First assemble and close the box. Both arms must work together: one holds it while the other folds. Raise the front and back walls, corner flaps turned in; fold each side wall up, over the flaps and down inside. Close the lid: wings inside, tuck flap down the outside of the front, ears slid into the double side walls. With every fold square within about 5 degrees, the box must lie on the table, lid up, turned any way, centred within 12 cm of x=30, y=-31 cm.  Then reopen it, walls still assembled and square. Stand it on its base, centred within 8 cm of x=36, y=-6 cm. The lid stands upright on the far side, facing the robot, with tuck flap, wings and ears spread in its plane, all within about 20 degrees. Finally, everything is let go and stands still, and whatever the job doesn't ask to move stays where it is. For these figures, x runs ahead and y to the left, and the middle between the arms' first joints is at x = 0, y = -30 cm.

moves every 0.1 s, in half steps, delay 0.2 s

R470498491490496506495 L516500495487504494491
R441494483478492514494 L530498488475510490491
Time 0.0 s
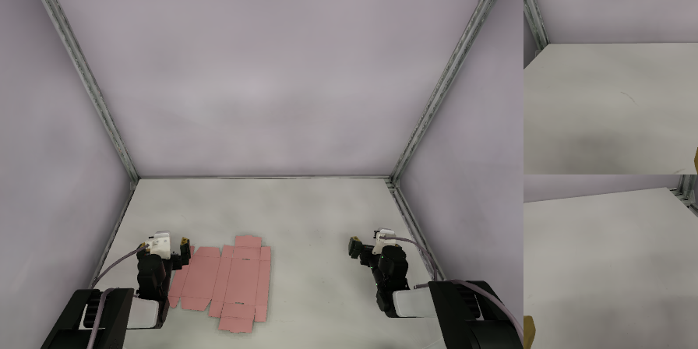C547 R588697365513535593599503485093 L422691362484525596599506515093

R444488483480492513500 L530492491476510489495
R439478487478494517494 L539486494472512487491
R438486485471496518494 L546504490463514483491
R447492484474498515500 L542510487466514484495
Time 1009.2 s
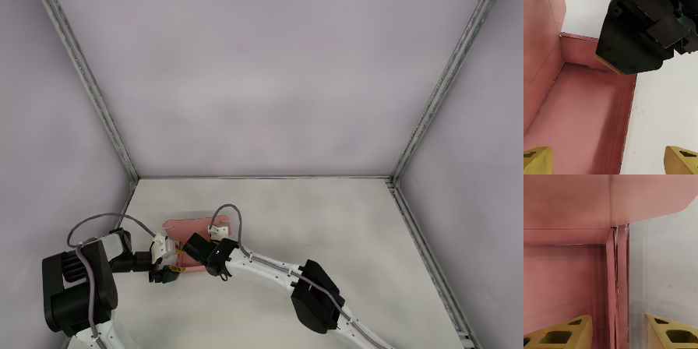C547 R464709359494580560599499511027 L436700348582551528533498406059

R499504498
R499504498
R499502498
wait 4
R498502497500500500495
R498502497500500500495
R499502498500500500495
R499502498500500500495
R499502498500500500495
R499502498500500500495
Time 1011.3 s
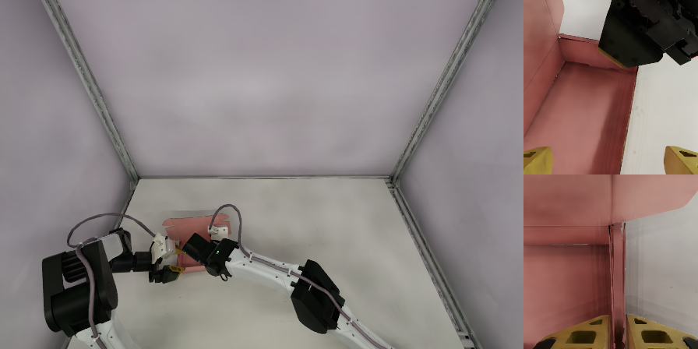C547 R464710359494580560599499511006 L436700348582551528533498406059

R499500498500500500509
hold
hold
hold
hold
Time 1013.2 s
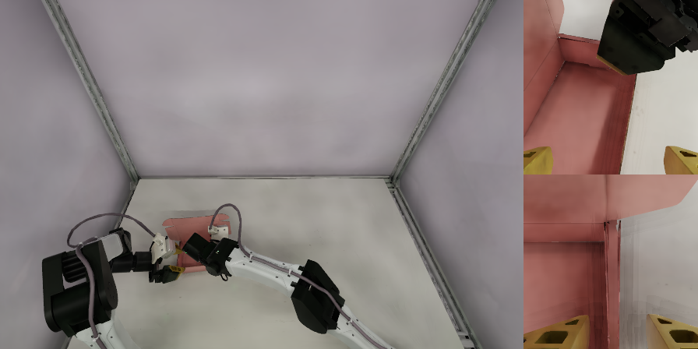C547 R465709359495580559599498511030 L436700348582551528533498406059

R496424483502500506500
R492426488504500509500
R492428491504502509500
R491430494505502511500
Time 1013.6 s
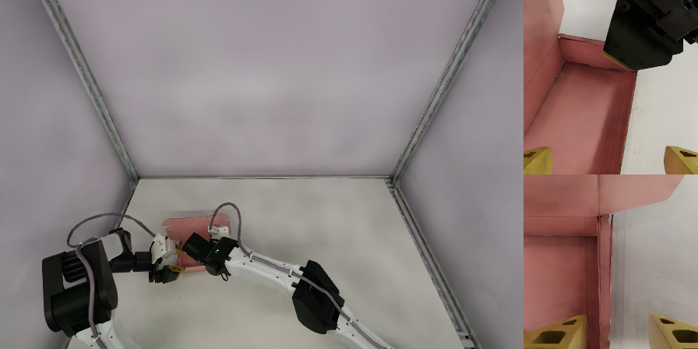C547 R466708357498582558599495511032 L436700348582551528533498406059

R491430494505502511500
R490436492505502511500
R490436492505502511500
R490436492505502511500
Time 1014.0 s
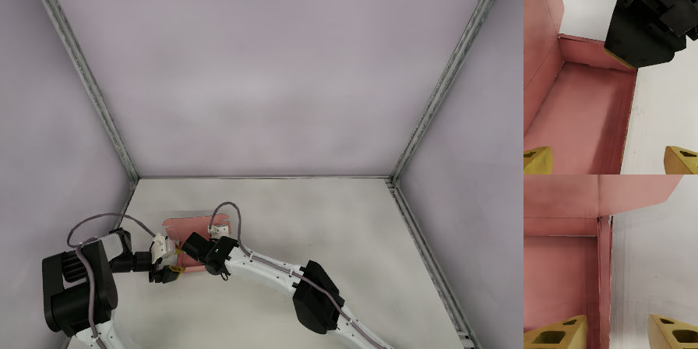C547 R466707357498582558599495511032 L436700348582551528533498406059

R491436494505502511500
R490436492504502509500
R491436494505500508500
R491438497506500510500
R495450496505500508500
R495450496504500507500
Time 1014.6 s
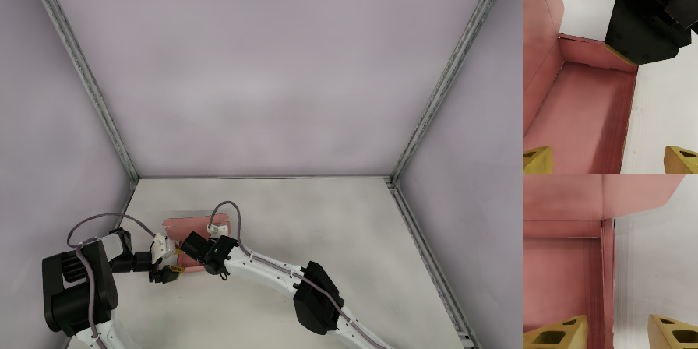C547 R466706357497581558599496511032 L436700348582551528533498406059

R496450498504500507500
R496450498504500507500
R495450496504500507500
R495450496504500507500
R495450496504500507500
R496450498504500507500
R496450498504500507500
R496450498505500508500
R494450499505500508500
R494454499505500508500
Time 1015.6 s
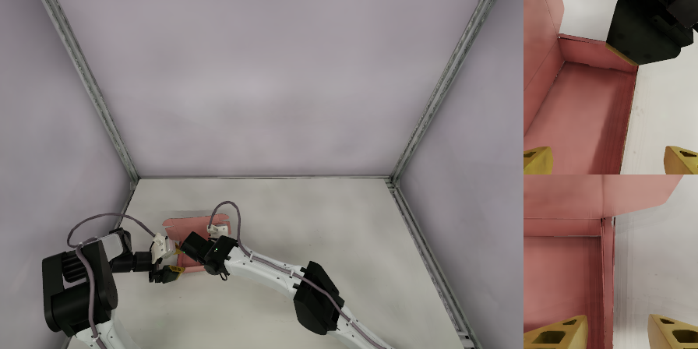C547 R466706356497582558599496511032 L436700348582551528533498406059

R496462498504500507500
R496468498503500505500
R496470498
R496470498503500505500
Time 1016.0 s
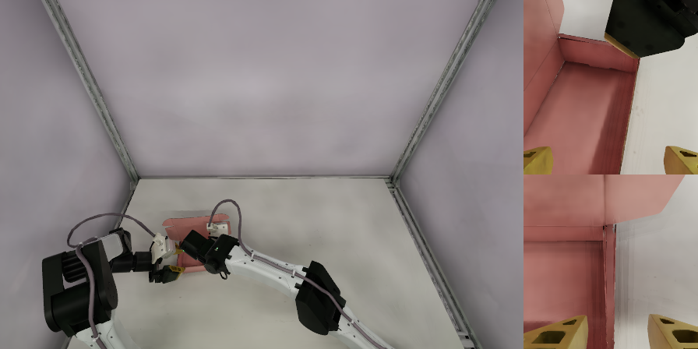C547 R465703357496581558599497511032 L436700348582551528533498406059

R501462497504496507500 L493490497500496500500
R504456495504492507500 L488482493499490503500
R509448496508478512500 L479474485499486503500
R506438498509464518500 L471464481500484504500
R506436506512454523500 L459458477503484508500
R495430515514448529500 L455462467500484507500
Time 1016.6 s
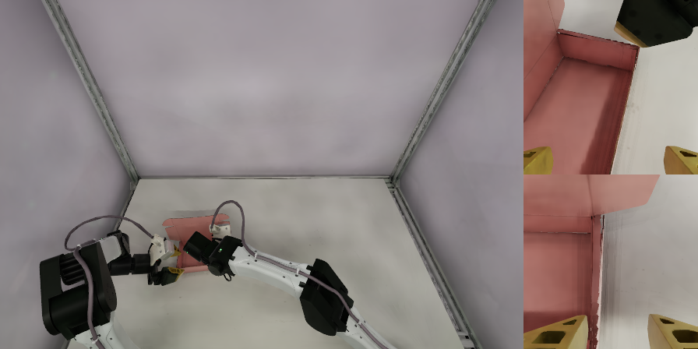C547 R469703354495581558599495515032 L435700347581551530537496407059

R502434525515448531500 L454474451494484506506
R508440531515446531500 L454482444494486506506
R511444528517444530507 L455488441494488506510
R512444526517442530507 L455490441495490508508
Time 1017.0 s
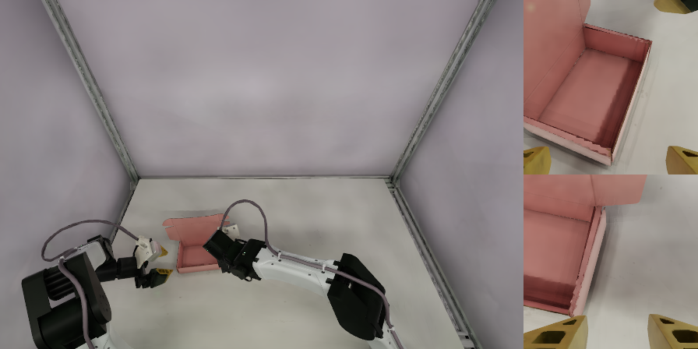C547 R475698352478580556593501536032 L426695344576552539547498412063

R513444527517440530510 L458492442495492508511
R513446527517438530507 L462494441495492508508
R515448531518438531510 L469494444495492508511
R518454529519436530506 L473496446495492508507
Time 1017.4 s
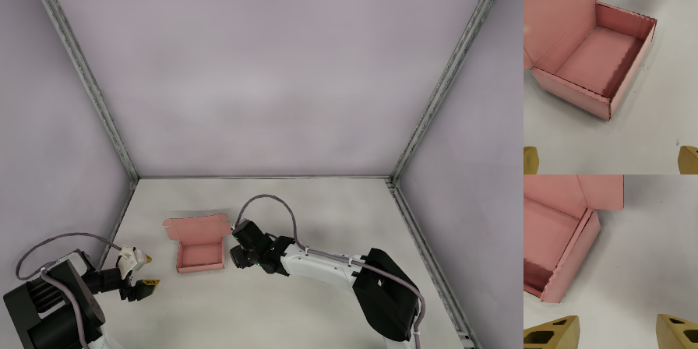C547 R483696355459576550583507556043 L417696337571553546555498417077

R516458528519434530509 L478494455495494508511
R514458529521434529507 L481494460495492508508
R509460530521434529510 L495492470494496506500
R509468530521432529507 L504492476496500505500
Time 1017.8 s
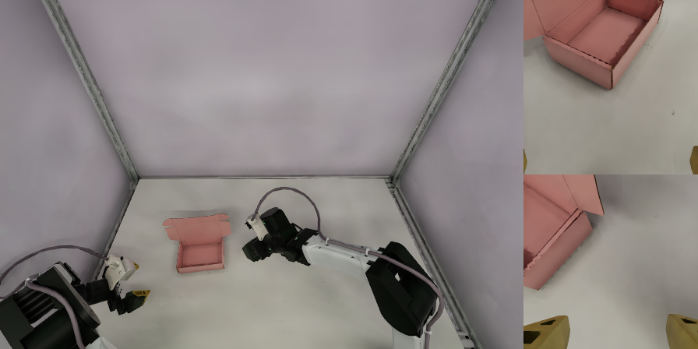C547 R491696362443571540567512573055 L411697331566555551562498421090

R507482529518432529510 L506490484
R501492535517432527507 L507490486
R494500535516432525509 L507490486
R495502529513432525506 L507490486
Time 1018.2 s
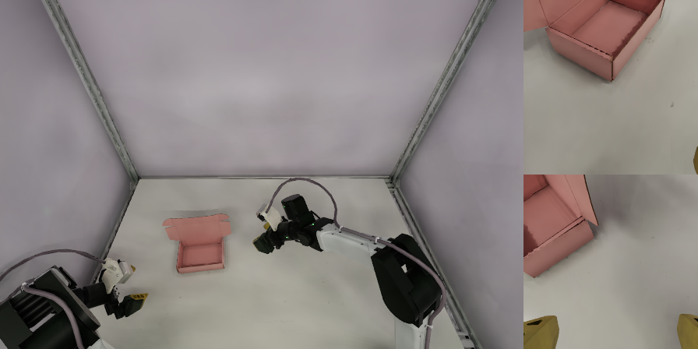C547 R496693368428563528546513588067 L410697330565556552563499422092

R496504519512434523510 L507490486
R498508511510438522507 L507490486
R499508498505448518500 L506492487
R500510493502454518506 L505496490
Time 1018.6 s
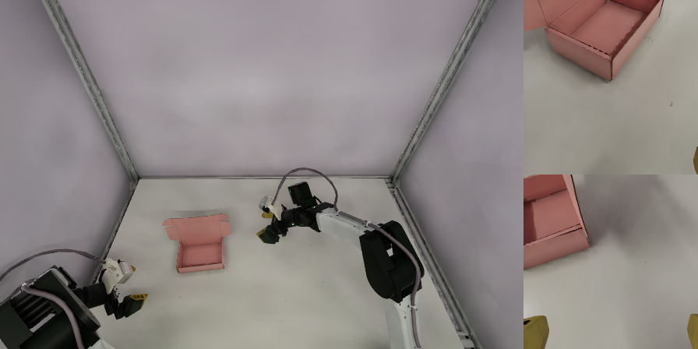C547 R496694377419556514523509597077 L410697330564557551563499422092

R501508490499458517506 L503498493
R503508493499460517500 L502500496
R506510494496466517500
R509512492495464515507
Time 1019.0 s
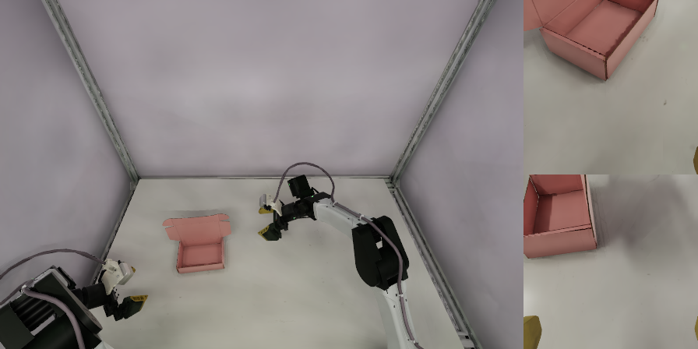C547 R496695380414552498501504600086 L410696328564558550562499422092

R509514492495460518507
R509512492495462518500
R513514480490472514500
R516514469483482511500
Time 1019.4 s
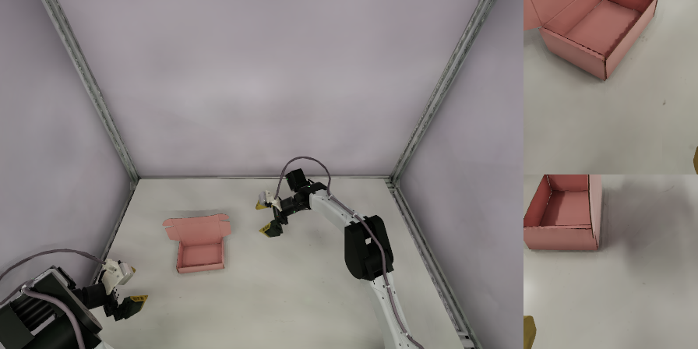C547 R495695383414550489488500599092 L410696328564558550562499422092

R514506470483488511500
R509502480487492513500
R506502487489494512500
R506504491489494512500
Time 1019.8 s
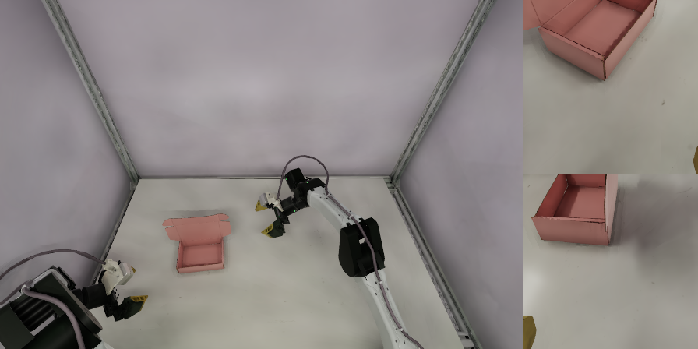C547 R496697383415549481478499597092 L410696328565558550562498422092

R506504491489496512500
R505504492489496512500
R505506492489496512500
R506506491489496512500
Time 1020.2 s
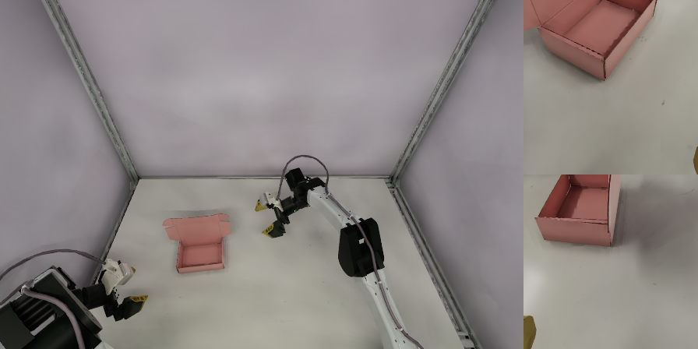C547 R496696382415549480477499597092 L410696328565558550562498422092

R505506492489496512500
R505506492487496513500
R505506492487496513500
R505506492489496512500
R505504492489496512500
R506504494489496512500
R506504494489498512500
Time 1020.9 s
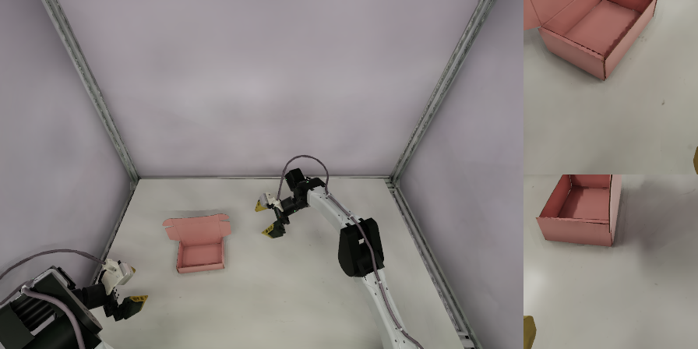C547 R496696382415549480476500597092 L410696328565558550562498422092

R506504494489498512500
R506506494489498512500
R506506494489498512500
R506506494489498512500
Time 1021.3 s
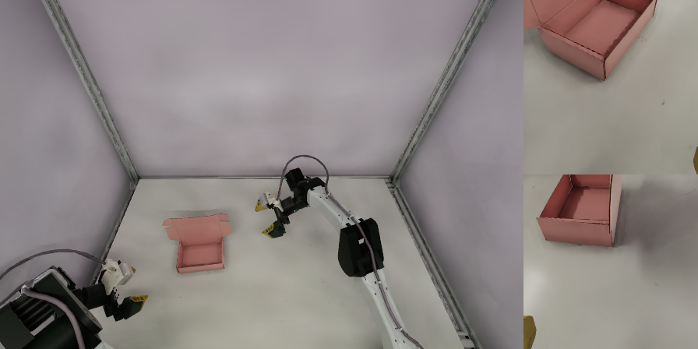C547 R496696382415549479476500597092 L410696328565558550562498422092

R505506492489498512500
R505506492489496512500
R506506494489498512500
R506504494489498512500
R506506494489498512500
R506506494489498512500
R506504494489498512500
R506506494489498512500
R506506494489498512500
R506506494489498512500
R506506494489498512500
R506506494489498512500
R506506494490498511500
R504508495492498510500
R500508496494498506500
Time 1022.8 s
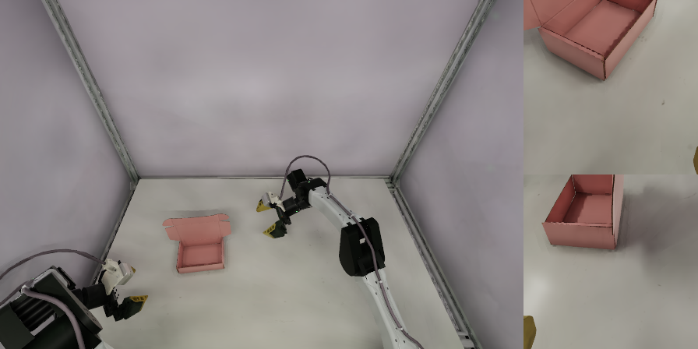C547 R497696382414545478476502597092 L410696328565558550562498422092

done
